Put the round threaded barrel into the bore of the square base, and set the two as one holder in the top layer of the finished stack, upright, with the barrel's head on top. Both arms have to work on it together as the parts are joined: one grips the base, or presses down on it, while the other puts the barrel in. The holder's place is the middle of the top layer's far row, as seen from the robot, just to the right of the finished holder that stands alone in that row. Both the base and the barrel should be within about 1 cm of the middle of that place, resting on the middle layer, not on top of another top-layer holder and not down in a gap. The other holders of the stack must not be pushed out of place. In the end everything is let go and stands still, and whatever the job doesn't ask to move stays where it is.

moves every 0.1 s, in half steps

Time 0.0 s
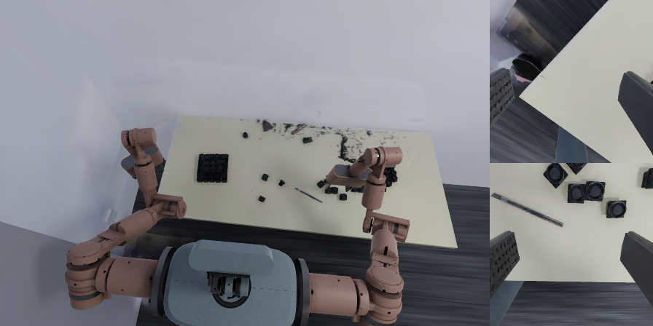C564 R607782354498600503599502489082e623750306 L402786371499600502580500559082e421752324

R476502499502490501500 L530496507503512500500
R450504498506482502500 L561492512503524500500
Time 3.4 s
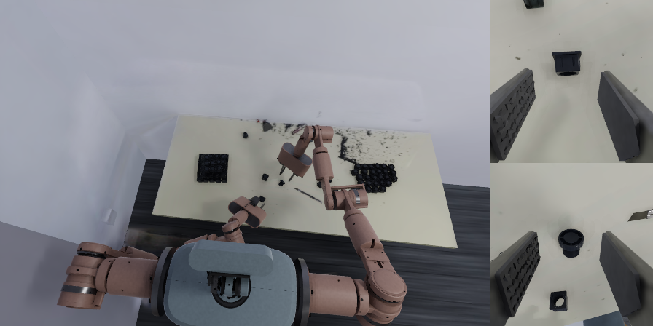C564 R556810378487598484575500434048e584733324 L522809346537578551581499442048e433775278

R499512502 L503512502e507500488
R498508499 L502508504e508498489
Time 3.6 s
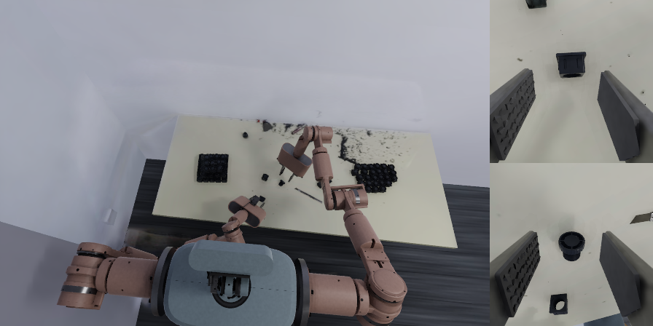C564 R556810379487598484575500434048e584733324 L522810347537577552581500442048e433775277

R498504499 L500506500
hold
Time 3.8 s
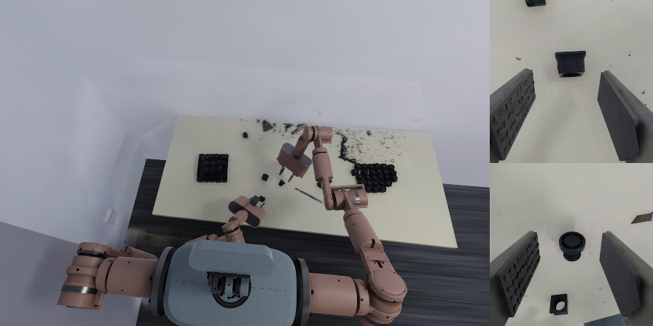C564 R556811379487598484575500434048e584733324 L522811347537577551582500442048e434775277

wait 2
R498512496500500500495 L506510505500496500495
R497526490500500500495 L513520509500492500495
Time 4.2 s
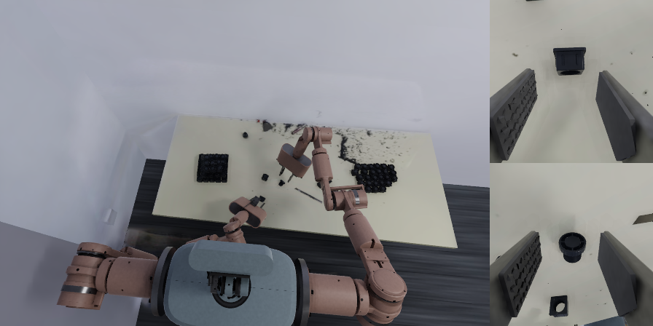C564 R556811378487598484575500434045e584733324 L522812347536578551582499443046e434775277

R495532489499500502493 L513522512502494501493
R494532491499500502495 L512522514502494501494
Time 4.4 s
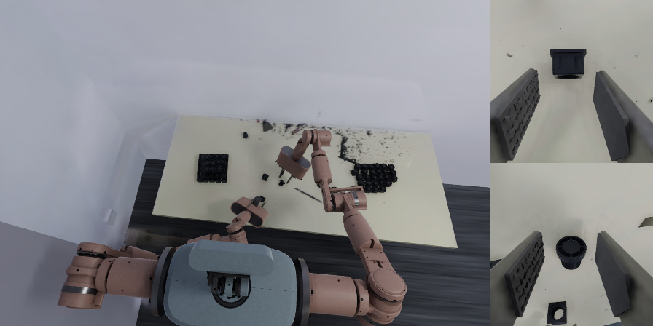C564 R555816377486598484575500434040e584735323 L524816349534578553584499446041e434774280

R498524493 L509518512
R496518495 L507512510
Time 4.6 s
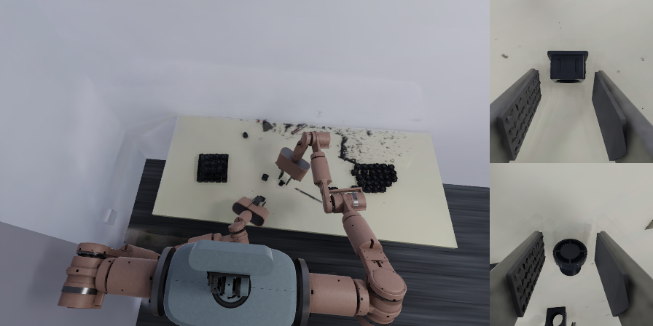C564 R555818377486598484575500434039e584736322 L525817350533578553585500447040e434774281

R497512498 L504508508
R500508497 L502506507
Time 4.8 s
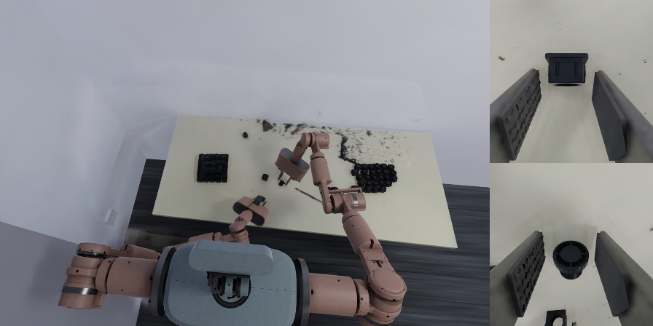C564 R555819376486598484575500434039e584737322 L526818350533578553585500447039e435773283

R500504500500500500495 L502502504500500500495
R500502500500500500495 L502500501500500500495
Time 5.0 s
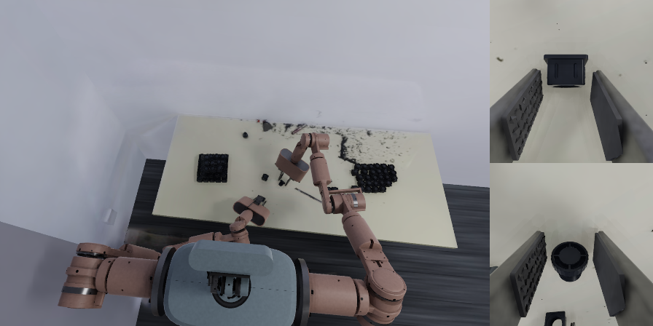C564 R555820376486598484575500434037e584737322 L526818351533578553585500447037e435773283

R500500500501500498491 L500500500500500500491
R500500500500500500491 L500500500500500500491
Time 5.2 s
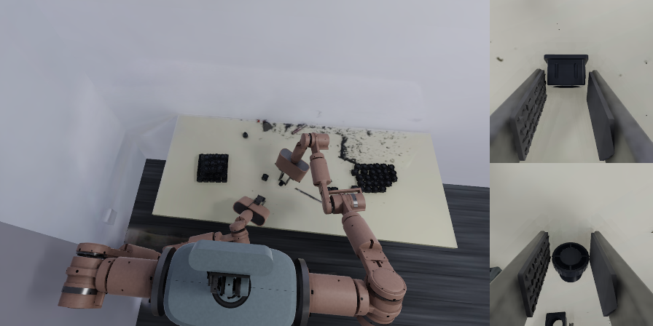C564 R555820376486598484575500434029e583737322 L526818351533578553585500447029e435773283

R500500500500500500491 L500500500500500500491
R500500500500500500491 L500500500500500500491
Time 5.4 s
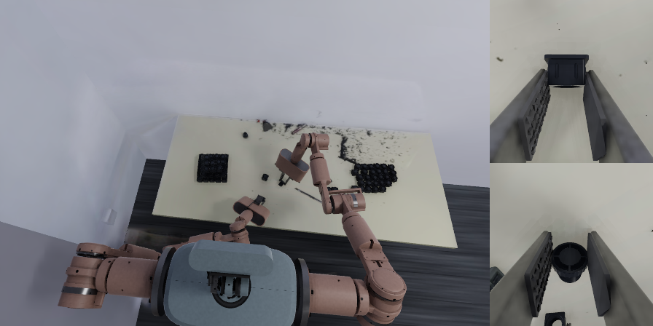C564 R555820376486598484575500434026e583737322 L526818351533578553585500447025e435773283

R500500500500500500491 L500500500500500500491
R500500500500500500495 L500500500500500500491
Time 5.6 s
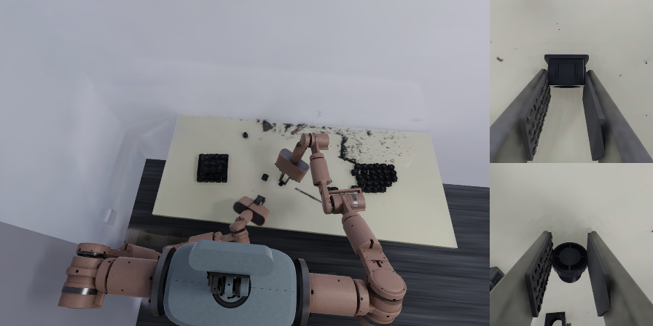C564 R555820376486598484575500434026e583737322 L526818351533578553585500447024e435773283

R500500500500500500495 L500500500500500500495
R500500500500500500495 L500500500500500500495
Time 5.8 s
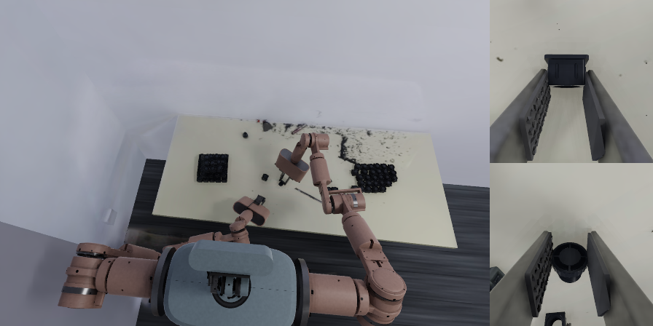C564 R555820376486598484575500434026e583737322 L526818351533578553585500447024e435773283

R500500500500500500505 L500500500500500500495
L500500500500500500505
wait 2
R497478498504504495500 L500494500499510502500
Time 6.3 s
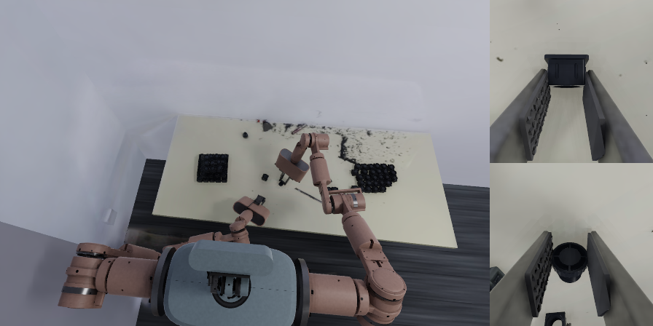C564 R555819376487598485575500433026e583738321 L526818350534578552584500446024e434773284

R494456495507510490500 L500488500499520502500
R473454475509516487500 L495484506498530499500
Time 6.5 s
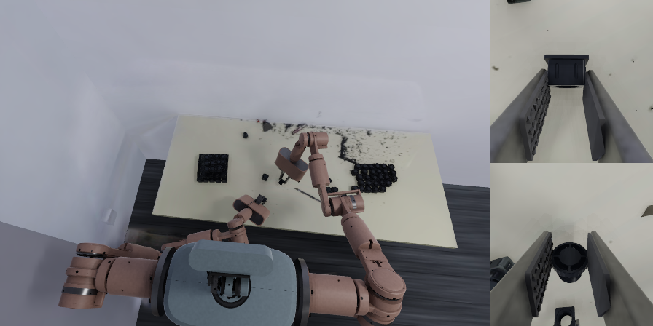C564 R553813375490599488570499429026e583741319 L527816350539578548578500438024e432773286

R455456457513520485500 L490486510497536500500e463508523
R440488446515518483500 L486498512500538500500e460508520
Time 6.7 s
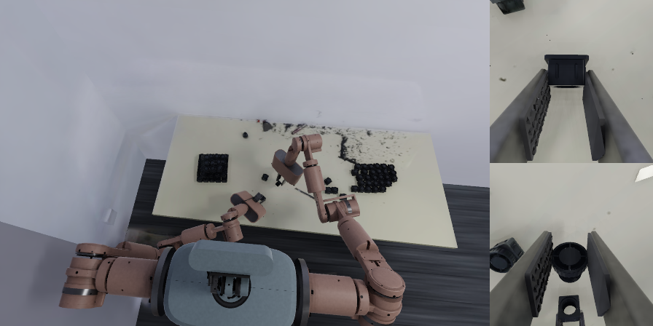C564 R548810371496600494564498423026e579746314 L526815351546578542568500426024e428774289

R435518443515518483500 L488512509500536497500
R445532453511514488500 L490516507500526497500
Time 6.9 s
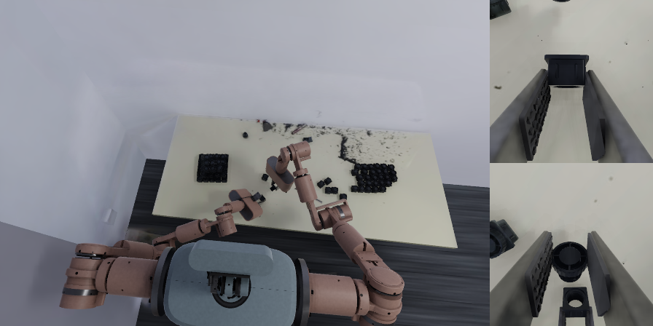C564 R542812365502600499559499419026e575751309 L525817352551578536558499419024e423774292

R459534465509510492500 L494514505501518498500
R473520480505506496500 L498506503500510500500e498502493
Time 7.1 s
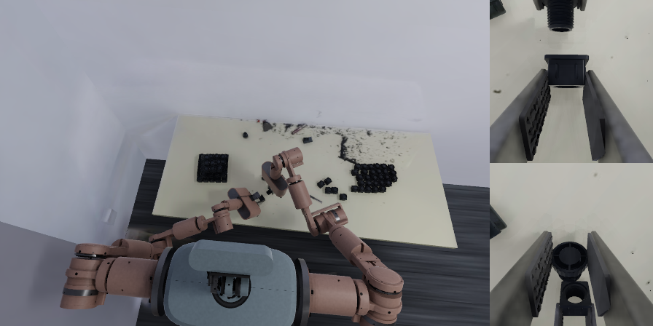C564 R539815362505600502556499417026e572754306 L524818353553578533553500415024e420774294

R485510487e508502499 L496502502e511504481
R492504494e514496508
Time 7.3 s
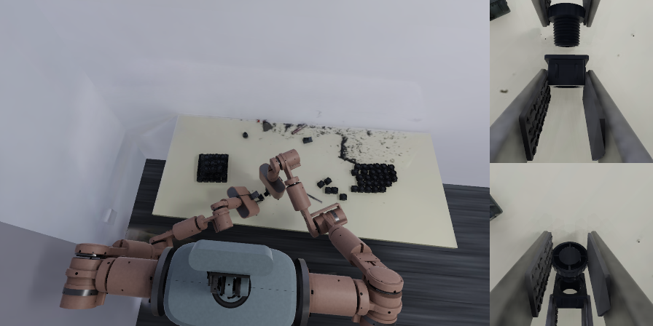C564 R536816361504600502555500417026e572755305 L524818353553578533553500415024e421775293

R496500499
hold
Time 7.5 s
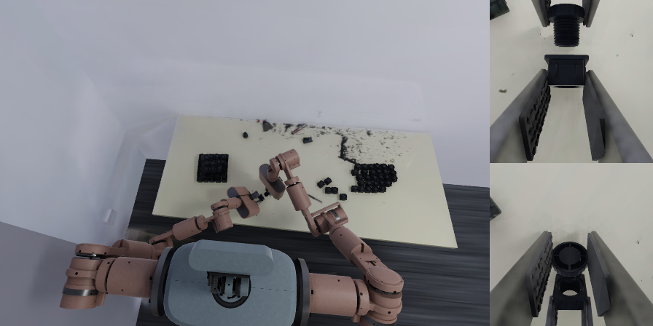C564 R537816361504600502555500417026e573754306 L524818353554578533553500415024e421775293

hold
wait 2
R492504494498500503500
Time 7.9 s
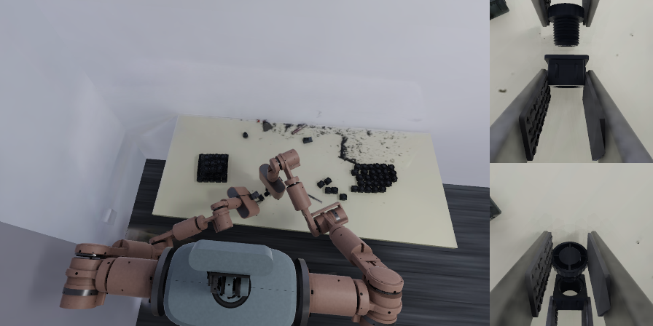C564 R536816361504600502555500417026e573754306 L524818353554578533553500415024e421775292

R485506487495502506500
R488504489
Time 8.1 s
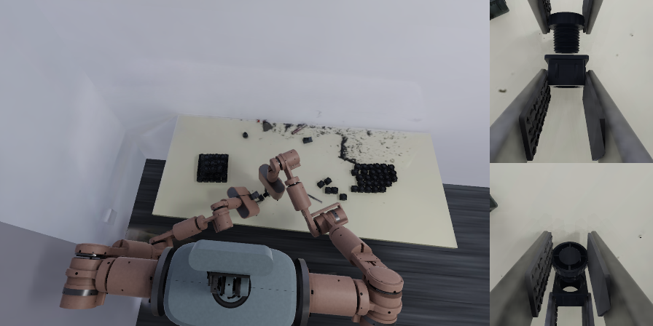C564 R535817360502600501555500416026e573755305 L524818353554578533553500415024e421775292

R490500493
R491498496
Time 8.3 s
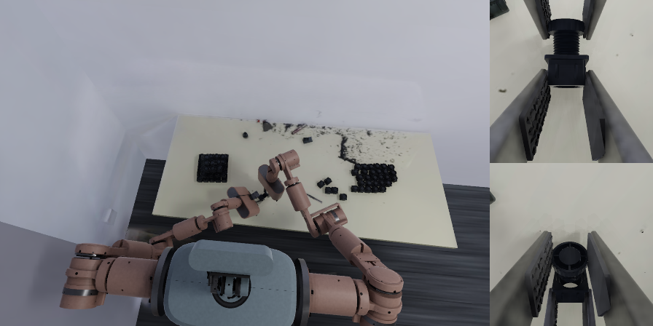C564 R534817359502600501555500416026e572755305 L524818353554578533553500415024e421775292

R494498495e512496507
R494500495496500509500e525496511
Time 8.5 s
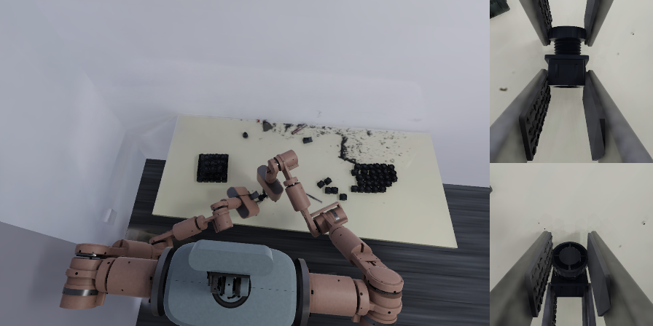C564 R533817358501600500554500416026e573754305 L524818353553578533553500415024e421775292

R495502496490498517500
R497508498485500524500
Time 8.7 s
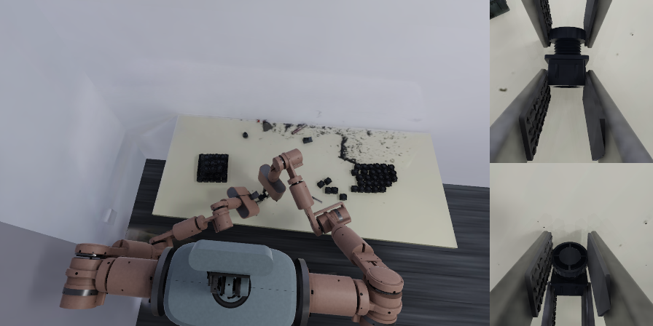C564 R533817358493600496555500417026e576754306 L524818353553578533553500415024e421775292

R497508498483502527500
R496508495481502526500
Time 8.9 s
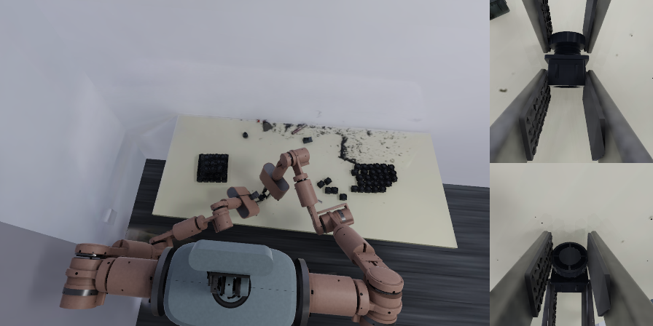C564 R532818358485598491555500416026e578754307 L524818353554578533553499415024e421775292

R495510496481500526500
R492506497490500517500
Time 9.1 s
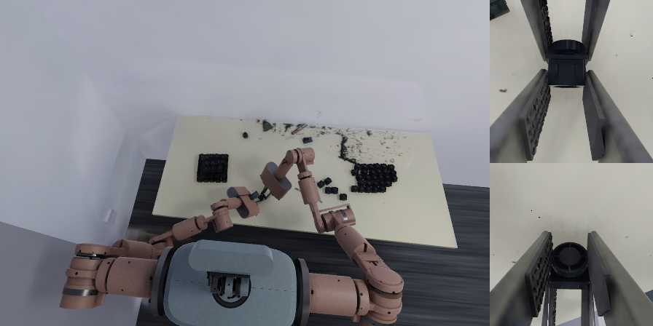C564 R531819357475595483555500417026e579754308 L524818353554578533553499415024e421775292

R492502494495502506500
R495500496
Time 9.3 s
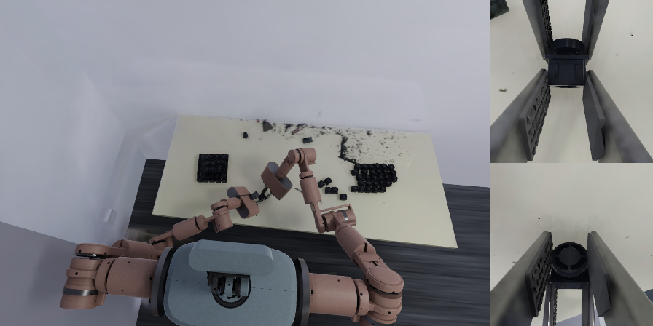C564 R531819357473595482555500417026e580754308 L524818353554578533553499415024e421775292

hold
hold
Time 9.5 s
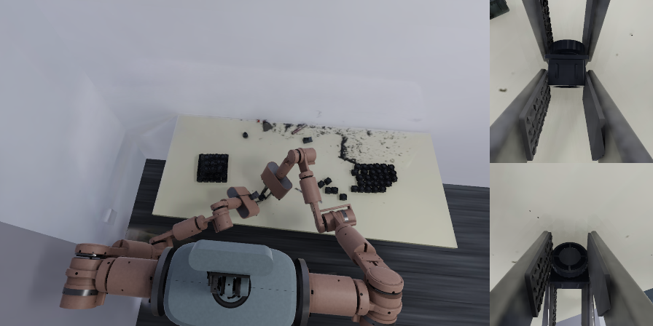C564 R531819357473595482555500416026e580754308 L524818353554578533553499415024e421775292

hold
R500500500500500500514 L500500500500500500517
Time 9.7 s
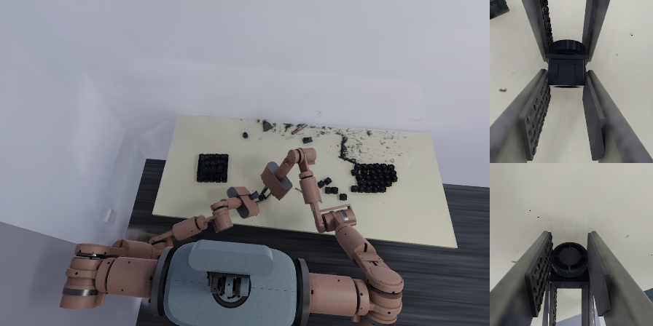C564 R531819357473595482555500416030e580754308 L524818353554578533553499415030e421775292

R500500500500500500513 L500500500500500500517
R498496499493500510500 L489474492499502504513
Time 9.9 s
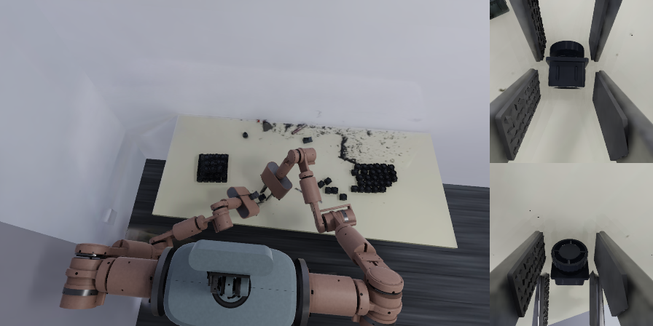C564 R530819356472594481555500417038e580753309 L523817352553578532553500415043e421775293

R497492498489500519500 L478448486496506509507
R491490496482502529500 L483416493492512514500
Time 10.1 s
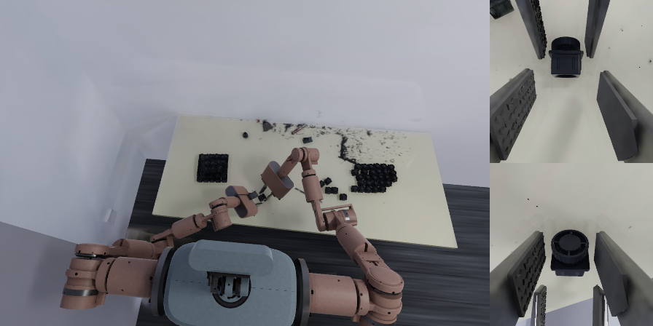C564 R529818355463590476555500417038e581752310 L520811350550582529550500413047e423773296

R488494493477502535500 L489390502491516516500
R489496495480502527500 L501404508495512511500
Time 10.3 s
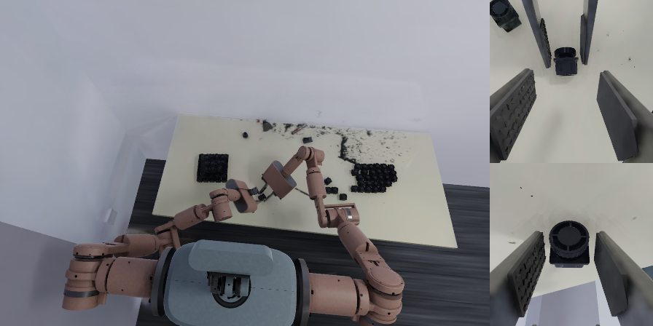C564 R527818355453582468555500417038e582750312 L520800351547585523545500411047e428767304

R494500495487502518500 L507434510497508508500
R497498500494502508495 L505470506499504504500
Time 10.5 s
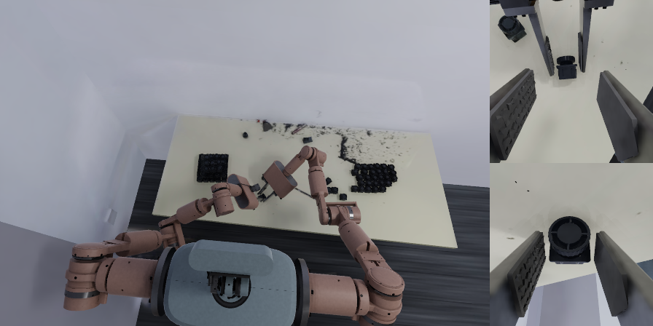C564 R527817354449579466555500417038e583748314 L520796351546586521543499410047e431764307

R500500500499500502495 L502490504e501490516
R499500502500500500491 Le496496509
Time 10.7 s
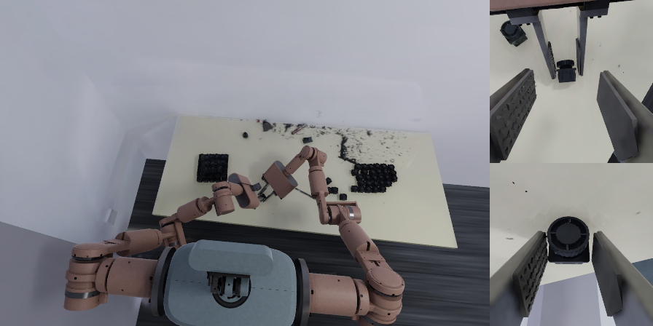C564 R527818354448578465555499416035e583748314 L521794351546586521543500410047e432763308

R500500500500500500491
R502500501500500500491
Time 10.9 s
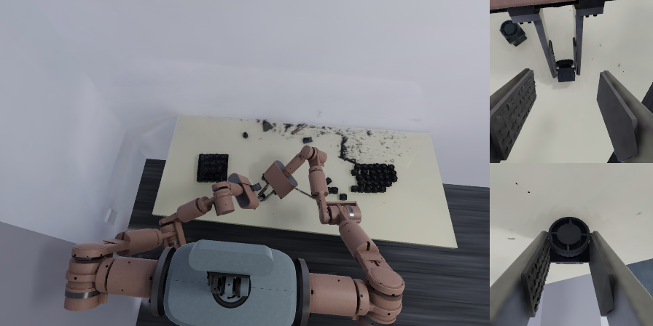C564 R527817354448578466555499416028e583748314 L521794351546586521542500409047e432763309

R502500501500500500491
R500500500500500500491
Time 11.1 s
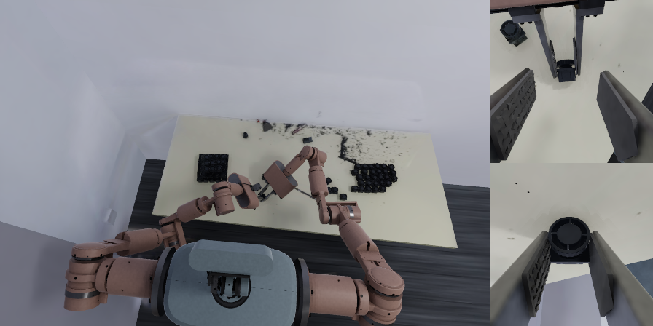C564 R527817354448578465555499416028e583748315 L521794351546586521542500409047e432763309

R500500500500500500495
R500500500500500500495
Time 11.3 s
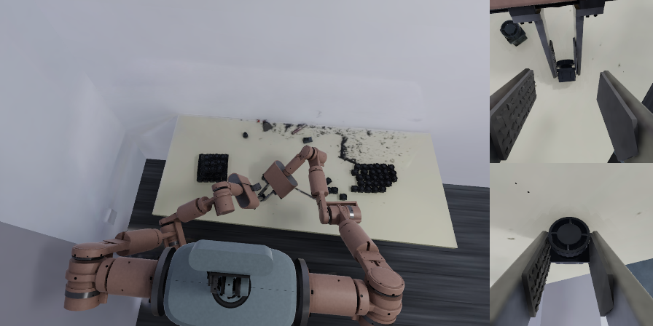C564 R527817354448578465555499416028e583748315 L521794351546586521542500409047e432763309

R500500500500500500495
R500500500500500500505
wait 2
R500494500511482508500
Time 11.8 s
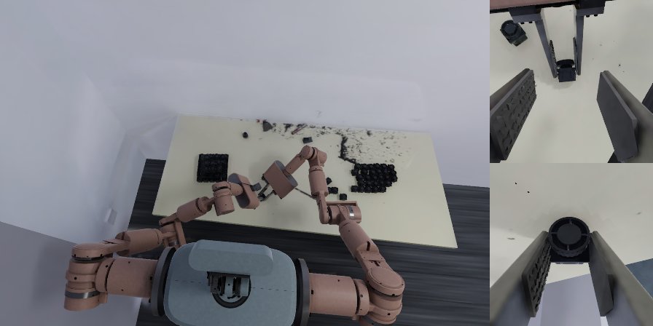C564 R527817354448578465555499416028e583748315 L521794351546586521542500409047e432763309

R500490500524466518500
R502486501534452525500
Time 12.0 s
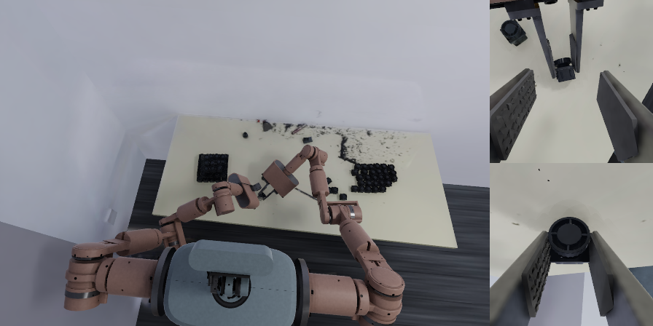C564 R527816355447577466569516429028e584748315 L521794351546586521542500409047e431763309

R500482500543440529500 Le490494517
R500482500545438530500 Le487492521
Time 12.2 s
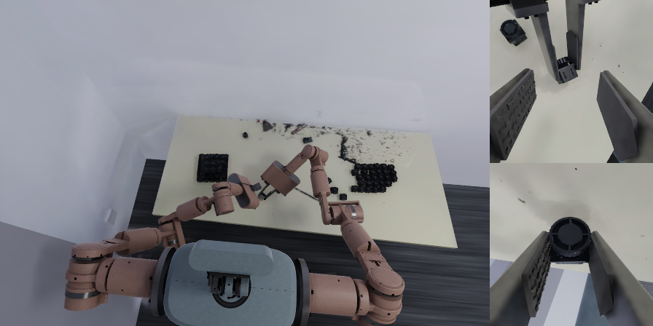C564 R526814355446577466580536452028e585748314 L521794351546586521543500410047e430762310

R503482500546438531500
R503482500546440531500
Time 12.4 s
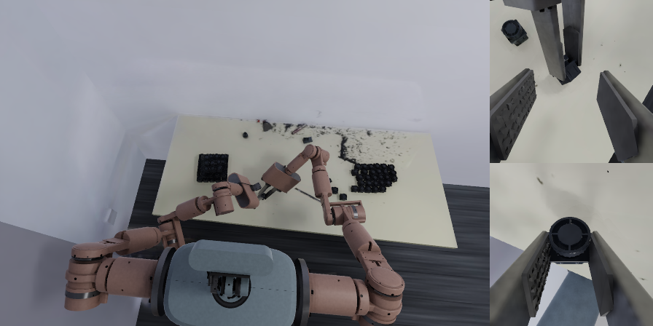C564 R526812355444576467583553481028e587749314 L521794351545586521542500409047e430762311

R503482500545440530500
R503482500548438530500
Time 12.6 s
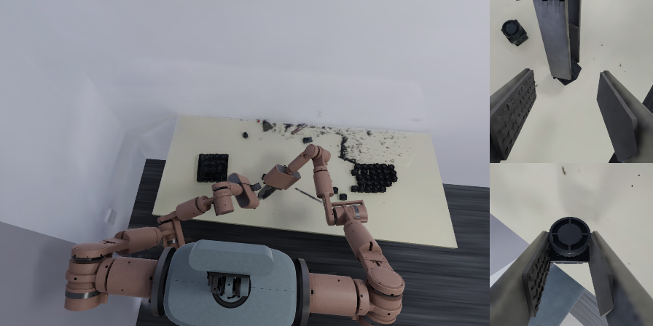C564 R527810355443575467577563511028e589749314 L521794351545586521542500409047e430762311

R503482502548440530500
R503490502548440530500 Le492494514
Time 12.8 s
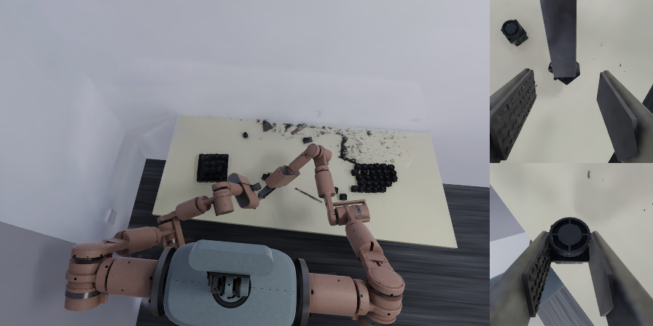C564 R527808355442574467562567541028e591749314 L521794351546586521543500410047e430762311

R506498502549440531500 Le492494514
R504510501549442531500
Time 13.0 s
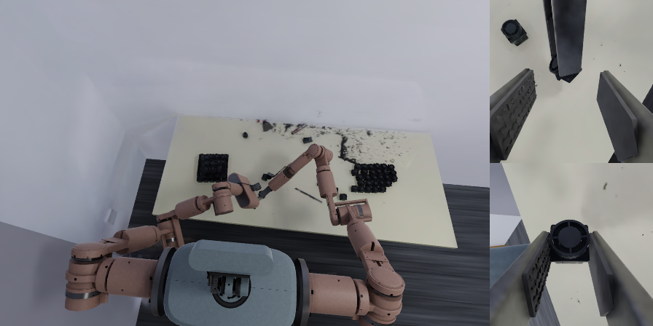C564 R527808355440573468541562567028e593749314 L521794351545586521543500410047e429761312

R504518501549442528500
R502520501549442528500
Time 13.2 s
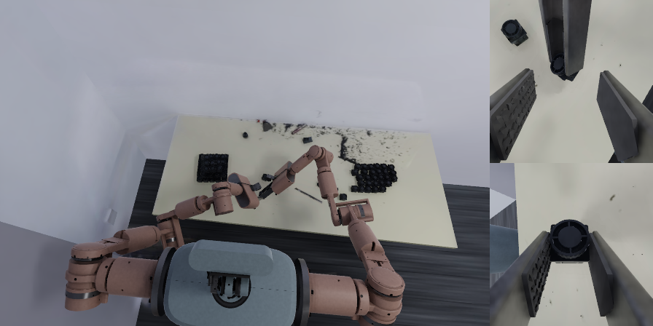C564 R527810355439573468516551585028e594749313 L521794351545586521543500409047e429761313

R502520501550442529500
R502518501550444529500
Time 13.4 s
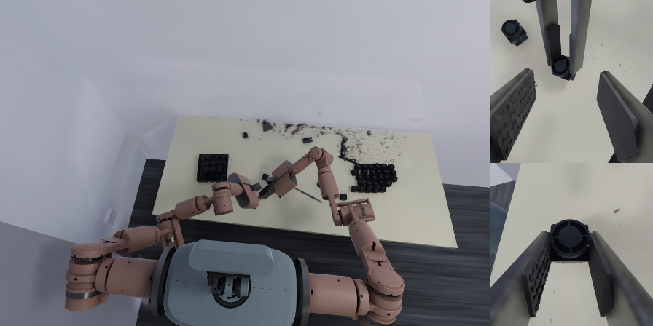C564 R527812355438572469490532594028e595749313 L521794351545586521542500409047e429761313

R501518498550444529500
R501516498542454524500
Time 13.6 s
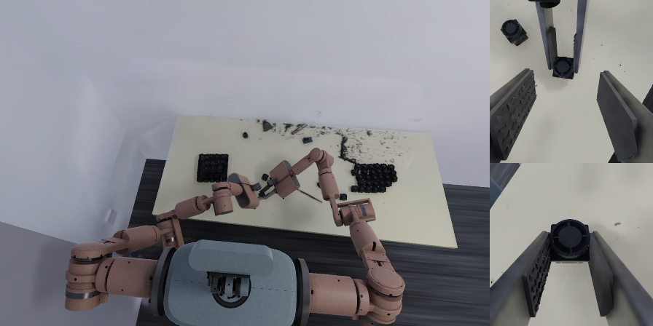C564 R527813355437571469472516595028e596749313 L521794351545586521542500409047e429761313

R500514500533466516500
R500512500516482509500
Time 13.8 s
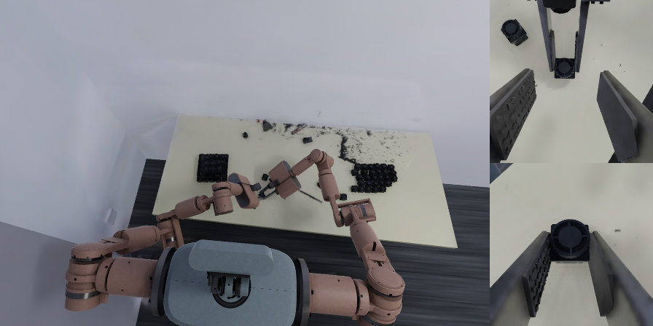C564 R527815355436571470458501591028e596749313 L521794351545586521543500409047e429761313

R500514500
R500510500
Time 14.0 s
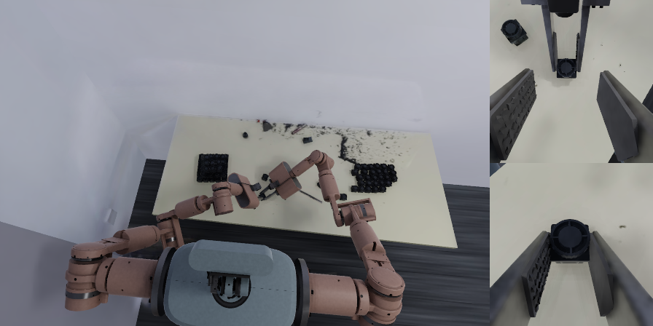C564 R528817355436570469457500590028e596749313 L521794351545586521543500409047e429761313

R500506500
R500502500500500500514
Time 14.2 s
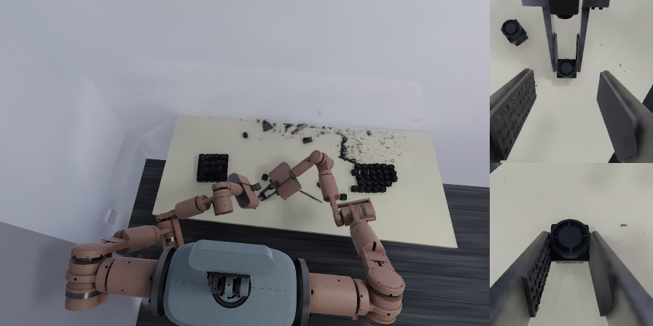C564 R528817355436570469457501590032e596749313 L521794351545586521543500409047e429761313

R500500500500500500513
hold
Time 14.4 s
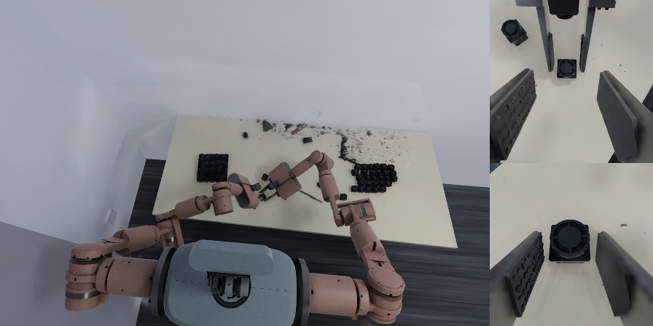C564 R528817355436570469457501590041e596749313 L521794351545586521543500409047e429761313

hold
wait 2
R524480508501506496507
